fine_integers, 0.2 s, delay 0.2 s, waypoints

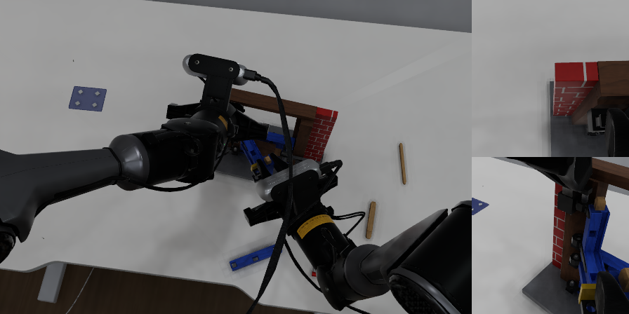R 308 -28 156, 78 52 -34, 55 -83 0, 16. L 377 47 188, 64 -8 -76, -11 -99 0, 10. Camera 5 -17 886, 39 5 -92, 13 -99 0
30834,-2839,15627,-22272,-6732,-15690,1598,37723,4675,18756,29039,-1610,10695,1008

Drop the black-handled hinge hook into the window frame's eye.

30766,-2879,15655,-22280,-6608,-15726,2677,37722,4673,18827,29039,-1610,10694,0
